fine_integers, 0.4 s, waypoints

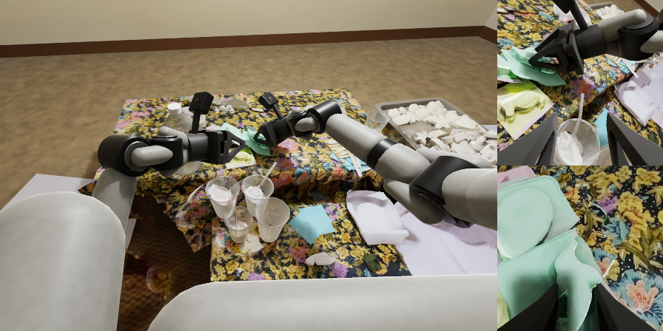R 659 -2 138, 45 61 -65, 72 -68 -14, 29. L 498 72 252, 56 -72 -41, -59 -69 41, 42. Base. Camera 64 57 631, 69 -3 -72, -3 -100 1
65880,-241,13814,-23413,-9200,-9800,2918,49767,7200,25158,21270,-4747,10890,4204,0,0,0

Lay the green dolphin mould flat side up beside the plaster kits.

65137,-999,16601,-23350,-9230,-9691,2258,49777,7094,25312,21130,-4670,10914,4197,-13,-7,-3
